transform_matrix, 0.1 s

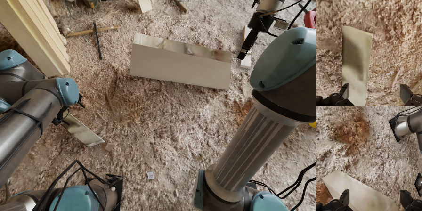R 550 -293 205, -60 30 -74, -59 47 66, 88. L 321 398 100, -18 -22 -96, 87 -50 -5, 88. Camera 95 31 764, 39 2 -92, 3 -100 -1
right matrix: -0.543 -0.588 -0.600 0.550 -0.833 0.465 0.298 -0.293 0.104 0.662 -0.743 0.205; gripper: 0.088
left matrix: 0.464 0.867 -0.178 0.321 0.839 -0.495 -0.224 0.398 -0.282 -0.046 -0.958 0.100; gripper: 0.088

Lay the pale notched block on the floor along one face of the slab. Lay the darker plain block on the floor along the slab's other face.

right matrix: -0.542 -0.589 -0.600 0.550 -0.834 0.465 0.298 -0.293 0.104 0.662 -0.743 0.205
left matrix: 0.543 0.827 -0.143 0.273 0.800 -0.562 -0.210 0.407 -0.254 0.000 -0.967 0.077
